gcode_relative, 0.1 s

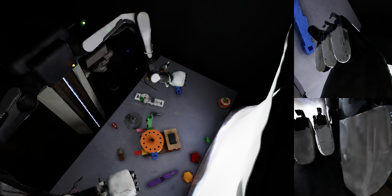R 463 -199 221, -10 9 -99, -64 -77 -1, 21, tips 10 93 77, 9 47 82, 20 74 15, 38 74 5, 55 71 -2. L 348 461 66, -15 26 -95, 84 55 2, 32, tips 23 -100 76, 22 -41 77, 18 -72 14, 37 -71 3, 52 -70 -7. Camera 555 -161 951, -28 41 -87, 83 56 0

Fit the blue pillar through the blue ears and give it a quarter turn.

T1 G91 G1 X0.0 Y0.0 Z0.0 A0.0 B0.0 C0.0 S26.0
T2 G91 G1 X0.7 Y5.8 Z-1.6 A0.0 B-0.1 C1.0 S37.2
